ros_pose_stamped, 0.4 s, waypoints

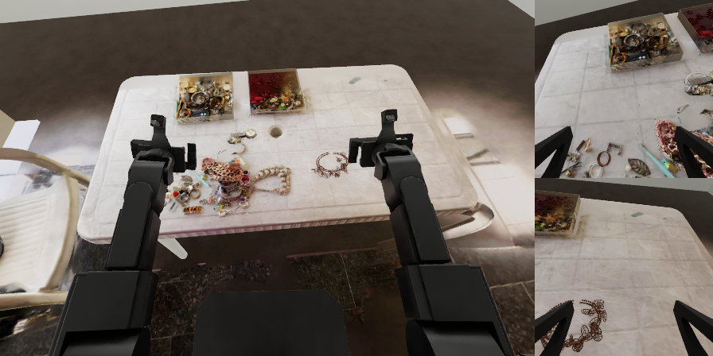R 616 -270 150, 86 -9 -50, -2 -99 14, 99. L 612 269 136, 84 9 -53, 1 -99 -14, 99. Base. Camera 217 27 650, 50 -2 -87, -2 -100 1
right_pose: {position: {x: 0.6158, y: -0.2705, z: 0.1499}, orientation: {x: 0.866, y: 0.026, z: 0.495, w: 0.069}}
right_gripper: {position: 0.0992}
left_pose: {position: {x: 0.6122, y: 0.2687, z: 0.1362}, orientation: {x: -0.874, y: 0.030, z: -0.480, w: 0.066}}
left_gripper: {position: 0.0994}
base: {forward: 0.0000, left: 0.0000, turn_left: 0.000}

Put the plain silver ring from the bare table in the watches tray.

right_gripper: {position: 0.0991}
base: {forward: 0.0207, left: 0.0010, turn_left: -0.016}
